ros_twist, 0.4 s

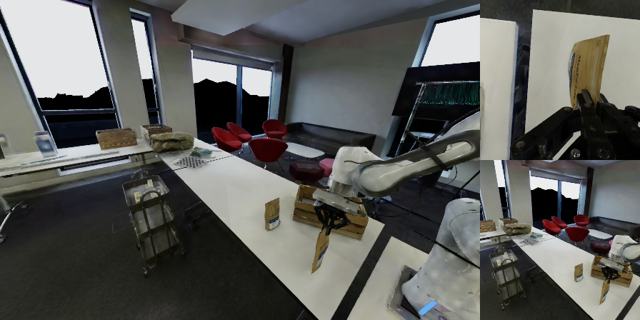R 315 170 210, -3 20 -98, 99 13 0, 6. Camera 140 743 703, 73 -58 -37, -62 -79 1

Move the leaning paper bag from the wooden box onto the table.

twist: {linear: {x: -0.001, y: 0.005, z: -0.052}, angular: {x: 0.00, y: 0.01, z: -0.01}}
gripper: {position: 0.000}
